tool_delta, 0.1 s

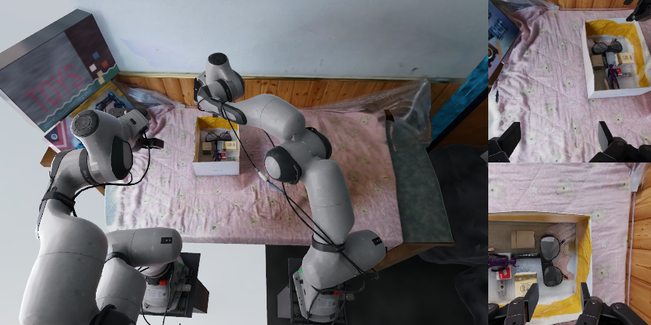R -134 910 891, -13 97 21, -4 -22 98, 52. L -345 759 563, 5 88 47, 100 -4 -5, 89. Camera 1157, 1 84 55, 100 -1 0

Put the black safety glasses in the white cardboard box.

R500498507501500500501 L500500500500500500501
